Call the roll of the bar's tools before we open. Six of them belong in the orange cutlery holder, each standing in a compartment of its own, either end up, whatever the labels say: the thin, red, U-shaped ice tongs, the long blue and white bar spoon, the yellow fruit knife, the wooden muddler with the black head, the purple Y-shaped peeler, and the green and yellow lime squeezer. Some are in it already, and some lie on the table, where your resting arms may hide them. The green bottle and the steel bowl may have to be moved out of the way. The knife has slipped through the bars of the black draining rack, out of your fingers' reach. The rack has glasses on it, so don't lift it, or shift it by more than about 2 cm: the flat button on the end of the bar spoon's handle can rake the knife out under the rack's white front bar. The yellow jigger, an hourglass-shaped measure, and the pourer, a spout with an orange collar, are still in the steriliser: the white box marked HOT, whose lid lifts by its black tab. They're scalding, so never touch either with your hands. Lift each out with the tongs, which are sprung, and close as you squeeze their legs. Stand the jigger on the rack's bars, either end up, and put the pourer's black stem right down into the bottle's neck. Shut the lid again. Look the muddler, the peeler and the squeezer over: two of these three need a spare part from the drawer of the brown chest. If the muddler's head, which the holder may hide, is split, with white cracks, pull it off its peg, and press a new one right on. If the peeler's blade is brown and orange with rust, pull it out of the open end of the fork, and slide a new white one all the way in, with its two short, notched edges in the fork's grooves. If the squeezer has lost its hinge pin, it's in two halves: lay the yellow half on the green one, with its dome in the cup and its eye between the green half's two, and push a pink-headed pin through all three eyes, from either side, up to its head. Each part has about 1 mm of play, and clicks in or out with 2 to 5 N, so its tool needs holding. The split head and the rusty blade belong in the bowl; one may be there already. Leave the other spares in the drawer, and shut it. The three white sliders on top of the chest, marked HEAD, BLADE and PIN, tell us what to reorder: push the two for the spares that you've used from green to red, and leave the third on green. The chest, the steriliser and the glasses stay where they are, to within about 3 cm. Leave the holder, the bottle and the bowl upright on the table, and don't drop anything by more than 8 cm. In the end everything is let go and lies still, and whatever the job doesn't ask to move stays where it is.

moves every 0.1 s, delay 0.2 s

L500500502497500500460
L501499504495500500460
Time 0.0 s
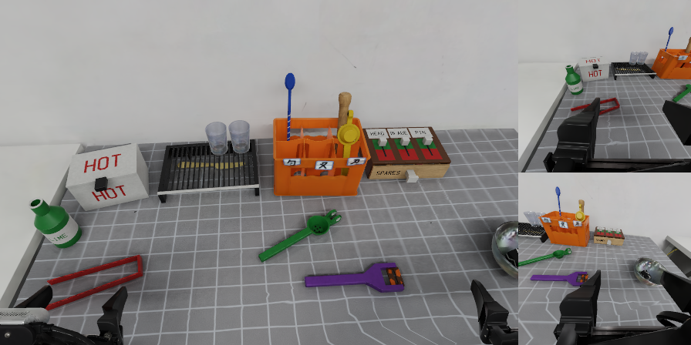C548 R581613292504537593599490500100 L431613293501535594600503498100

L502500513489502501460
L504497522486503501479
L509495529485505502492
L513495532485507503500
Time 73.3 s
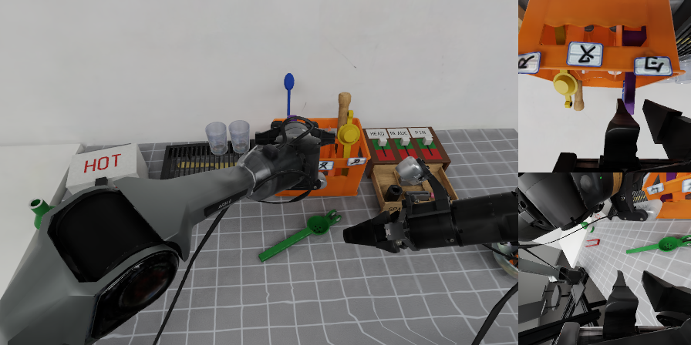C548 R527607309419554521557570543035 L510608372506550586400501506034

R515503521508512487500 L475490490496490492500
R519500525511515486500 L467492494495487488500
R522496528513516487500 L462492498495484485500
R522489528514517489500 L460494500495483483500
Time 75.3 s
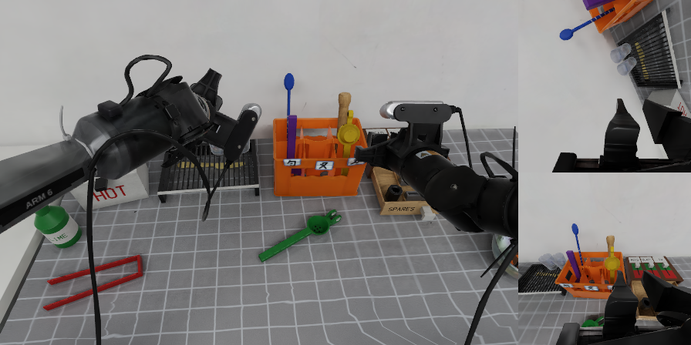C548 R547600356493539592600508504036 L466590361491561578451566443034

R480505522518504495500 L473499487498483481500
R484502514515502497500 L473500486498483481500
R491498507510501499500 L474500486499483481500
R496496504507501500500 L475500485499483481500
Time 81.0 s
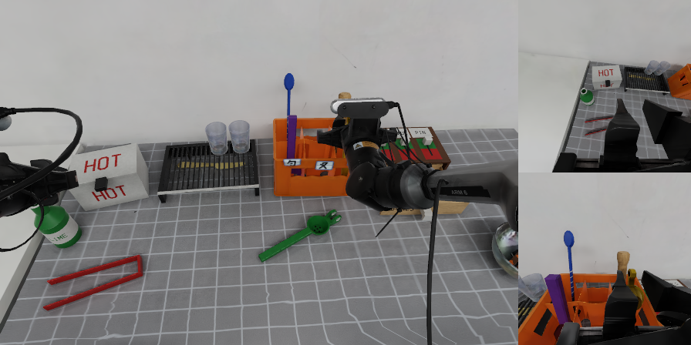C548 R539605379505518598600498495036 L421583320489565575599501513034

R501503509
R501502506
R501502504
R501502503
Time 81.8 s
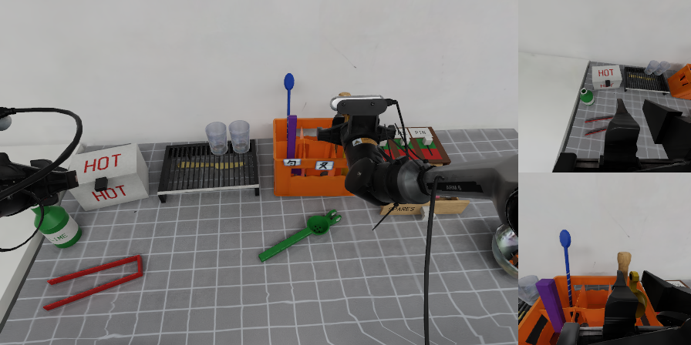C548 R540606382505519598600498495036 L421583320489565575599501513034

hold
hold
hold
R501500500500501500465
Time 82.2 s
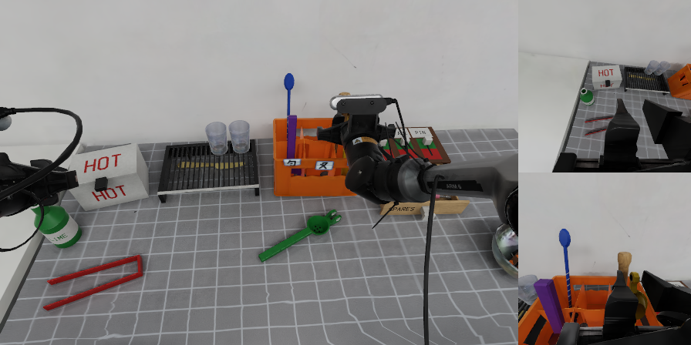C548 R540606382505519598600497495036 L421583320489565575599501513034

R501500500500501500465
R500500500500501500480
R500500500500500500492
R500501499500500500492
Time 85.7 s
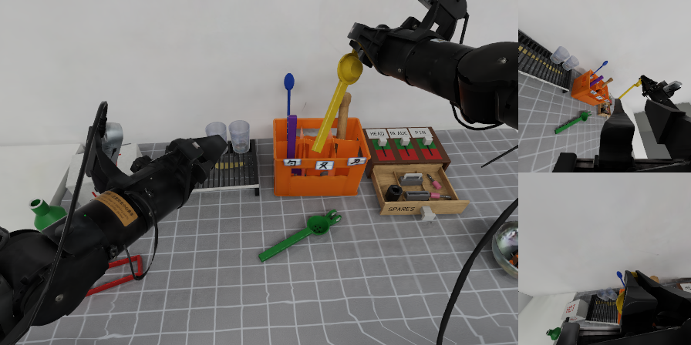C548 R532560369462523590579558519010 L482575323554521582552415487040

R488501466487486514492 L530490478496510479500
R488502466486487514492 L529491477495510479500
R488504465485487514492 L527491476494510479500
R487506464485487514492 L527491474495511481500
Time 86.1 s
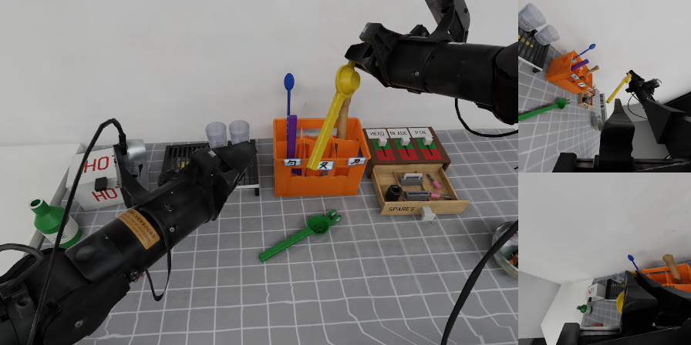C548 R528561359446528579566572519010 L492572316565510575529405487040

R487507462484487514492 L524491474494511481500
R487507460484487514492 L523491473493511481500
R488503458484487515492 L521491472492511481500
R489501456485487515492 L520491472492511481500
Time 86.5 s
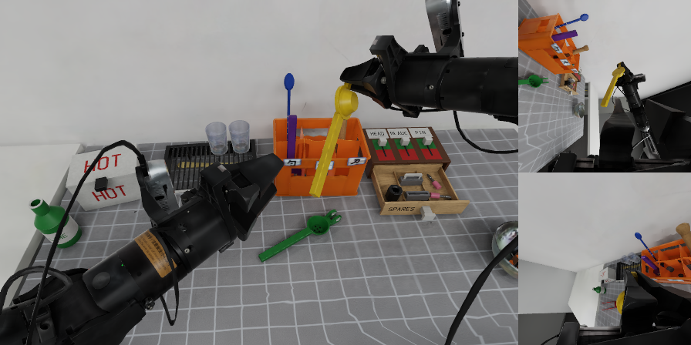C548 R525565349432533566553583514010 L501570308575500567507401492040

R490497455485487514492 L516491473492511483500
R491495458486488513492 L513492476492510485500
R493494466489491511492 L510494481494508489500
R494493471491492509492 L507496487496505492500
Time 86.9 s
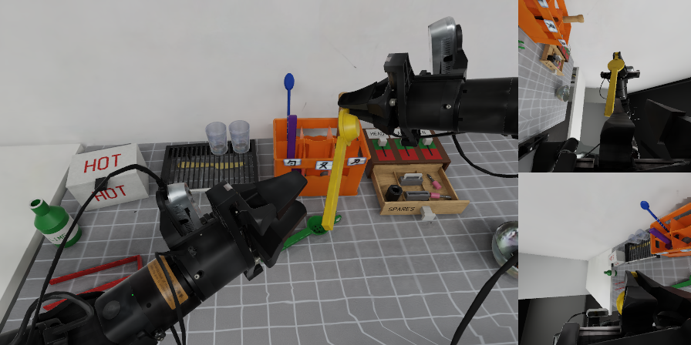C548 R522567336420532551540592505010 L507567299581490558487401501040

R495493475493494508492 L504497491498503495500
R496493477494494507492 L503498494498503497500
R497493480494495507492 L502498495499502498500
R497493483495496506492 L502499495499502498500
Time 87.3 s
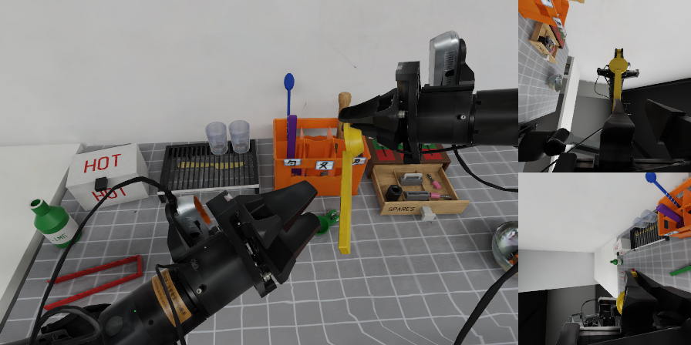C548 R521567329414530541532595499010 L509566295583486554478403507040

R498494485496497505492 L502499495
R498494486496497505492 L502499496
R498493486496496505492 L502499497
R498493485496496505492 L502499497
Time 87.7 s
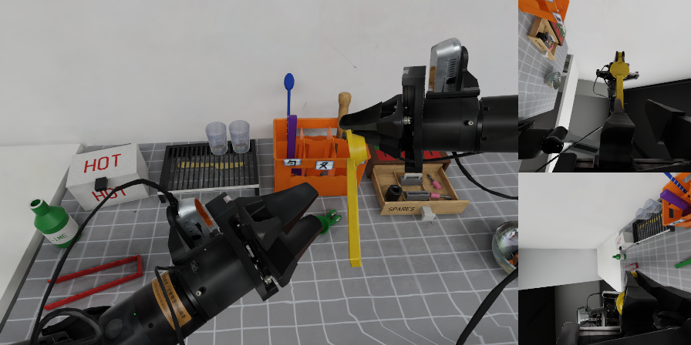C548 R520566325411528537529596495010 L510566294583485553477403508040

R498493487497497505492 L501499498
R498494490498498504492 L501499498
R498494492499499503492 L501499498
R499494494499499503492
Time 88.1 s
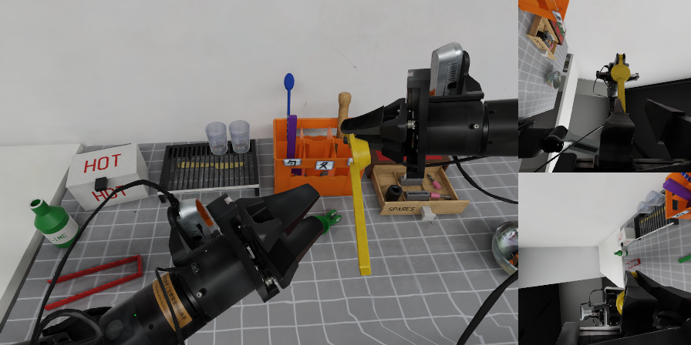C548 R520566322410527534526596493010 L510566294583485553477403509040

R499495494
R499495494
R499496495
R499497497
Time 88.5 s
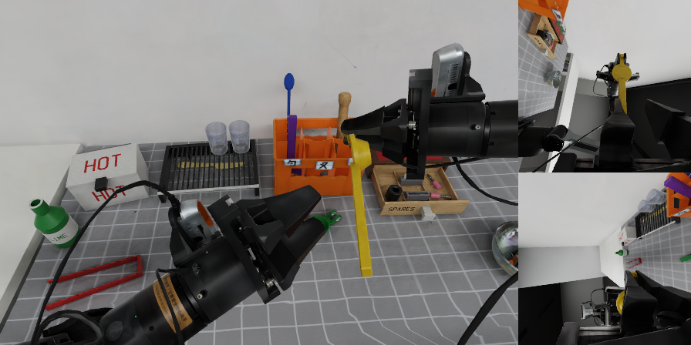C548 R520565322409526533525597493010 L510566293584485552477403509040

R500499499
hold
hold
hold
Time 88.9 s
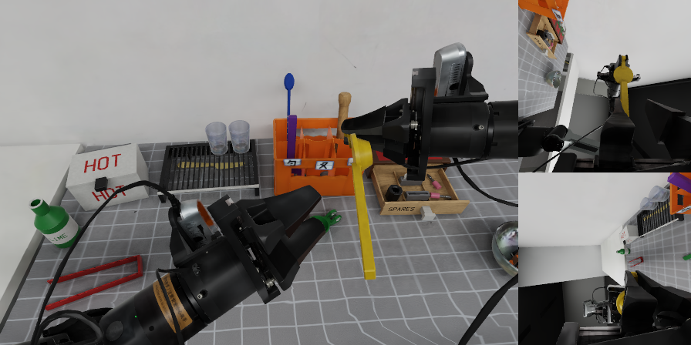C548 R520564321409525533523597493010 L510566293584485552477403509040

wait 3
L503499504
L507498508500499499500
L513497512
L515496514
L515496513499499500500
L512496511
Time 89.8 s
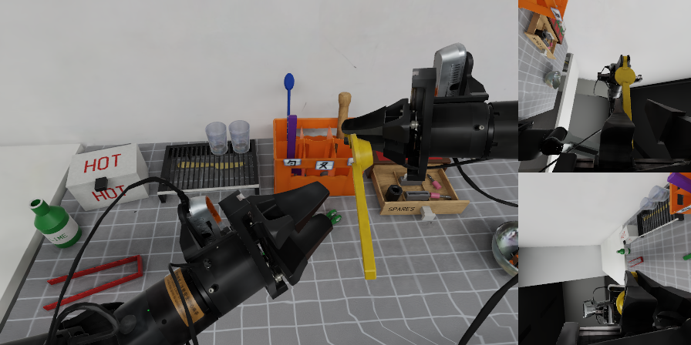C548 R520564321409525533523597492010 L513566295584485553477403509040

L510497509
L509499508
L508501508
L507501508
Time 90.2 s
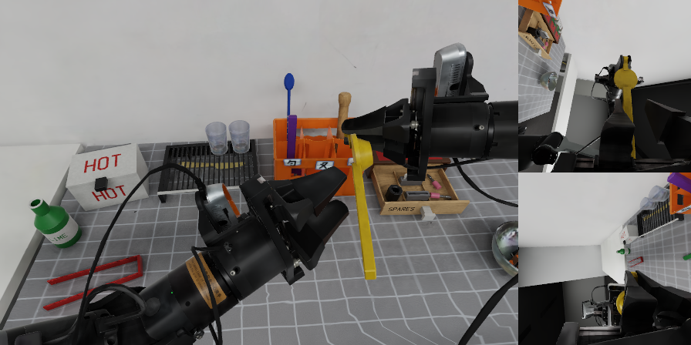C548 R520564321409525533523597492010 L517564298583484553476403508040

L508501507
L508500507
L506501505
L504501504
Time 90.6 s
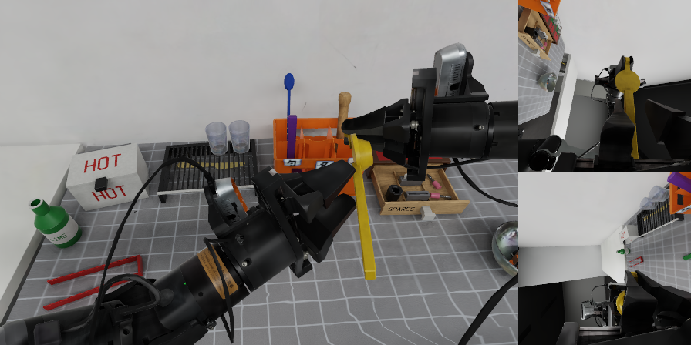C548 R520564321409525533523597492010 L519564300583484553476403508040

L502502503
L502502503
L501502502
L501502502
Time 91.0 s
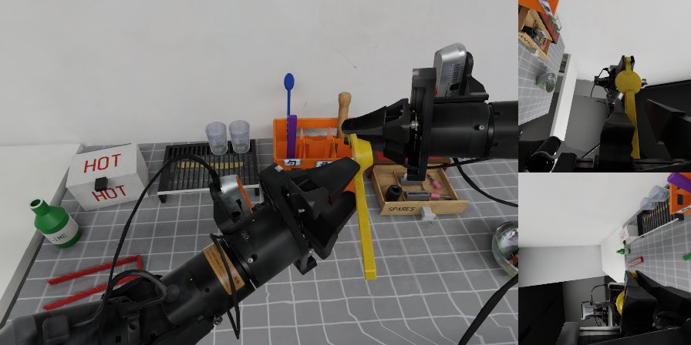C548 R520564321409525533523597492010 L520564300583484553476403508040

L501501502
hold
hold
hold
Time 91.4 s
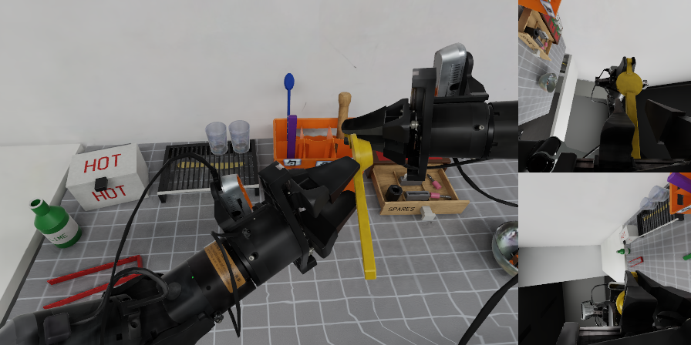C548 R520564321409525533523597492010 L520564301583485554476403509040

hold
L502501499501499500500
L504502498
L503501498
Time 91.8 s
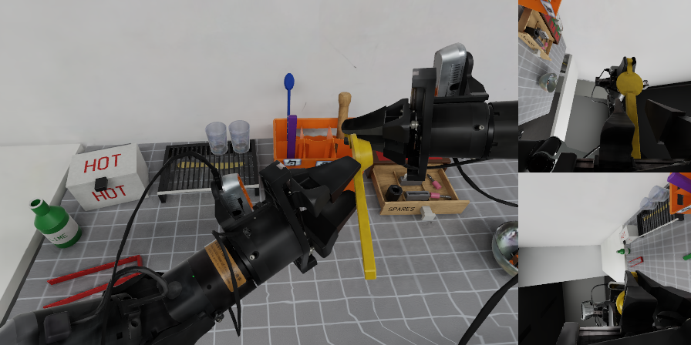C548 R520564321409525533523597492010 L520564301583485554477403509040

L501498498
L500496499
L499496499
L499496499
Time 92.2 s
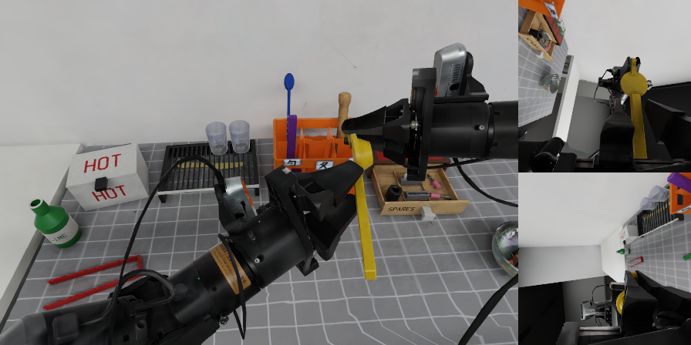C548 R520564321409525533523597492010 L521566301583487554478403509040

L500496499
L500497499
hold
hold
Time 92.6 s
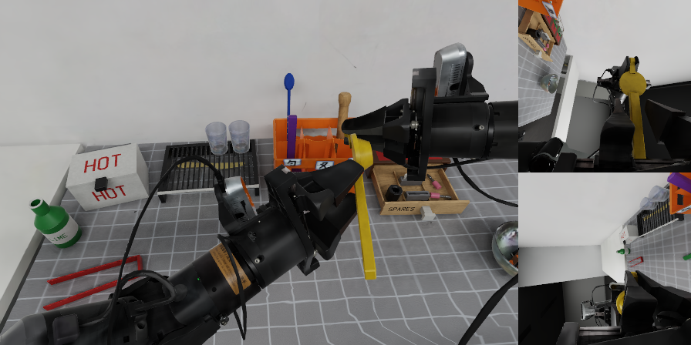C548 R520564321409525533523597492010 L521565301583486554477403509040

hold
hold
L500500500500500499460
L500500500500500499460
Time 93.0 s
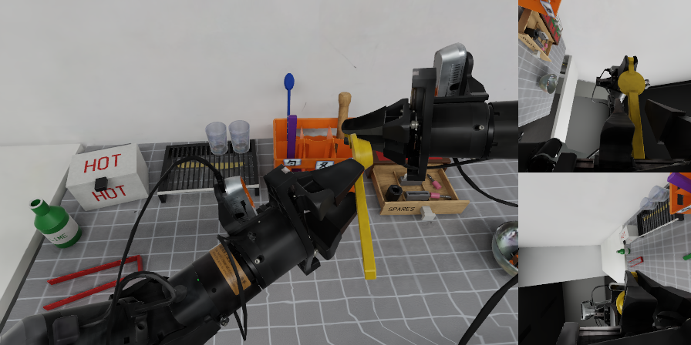C548 R520564321409525533523597492010 L521565301583485554477403508040

L500500500500500500476
L500502500499500500486
L500502500499500500486
L500502500500500500486
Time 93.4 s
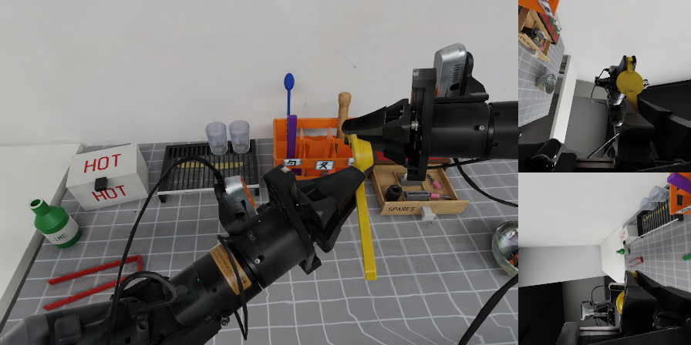C548 R520564321409525533524597493010 L521564301582484554476403508015

hold
R500499500500500500516
R500499499500500500516
R499499499500500500511
R500500499 L499498500
L499496499
L499497500
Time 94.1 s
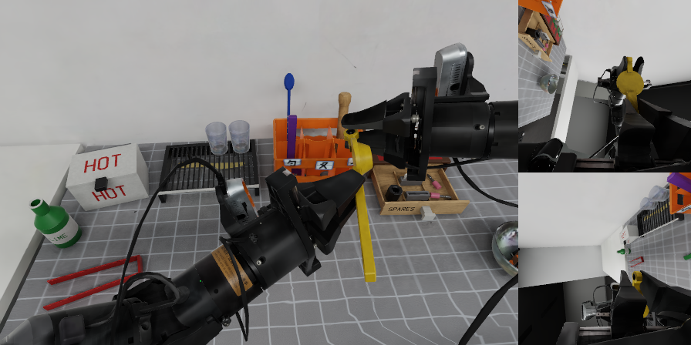C548 R520564321409524533523597492024 L521566301582485555477403508015

L499497500
L499497500
L499498500
L499498500
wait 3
R504500499
R509499497
R519496494
R527494491
R525496491
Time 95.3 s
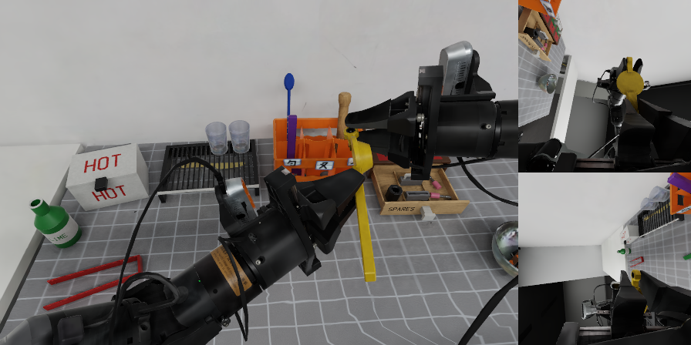C548 R521563320409524533523597493024 L521565301582484554476403508015

R520498492
R511500495 L500502503501499503490
R506502497 L500505507502498505490
R502503499 L502511513504495510490
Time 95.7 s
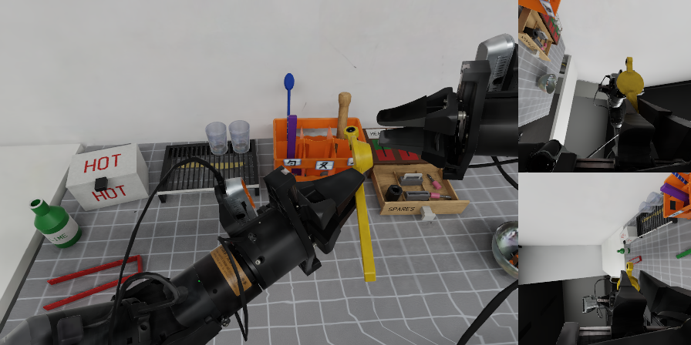C548 R529561318409524533523597495024 L521565301582484554476403508015

R502503500 L503515518506493515490
R502503500 L504521522508492520490
R502502500 L503525525508492522490
R501502500 L503526525508493523490
